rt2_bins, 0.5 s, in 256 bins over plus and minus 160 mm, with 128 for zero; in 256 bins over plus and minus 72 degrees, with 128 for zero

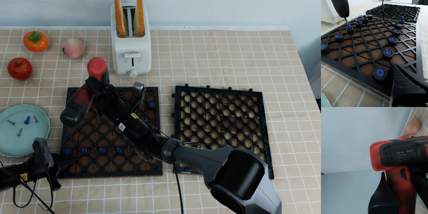R 407 123 213, 75 66 1, -5 8 -100, 50. L 270 205 28, 37 -80 -48, -91 -41 -1, 2. Camera -3 13 863, 47 -9 -88, -7 -100 7

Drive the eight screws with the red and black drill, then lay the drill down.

0 128 127 130 129 128 128 236 128 128 128 128 128 128 253
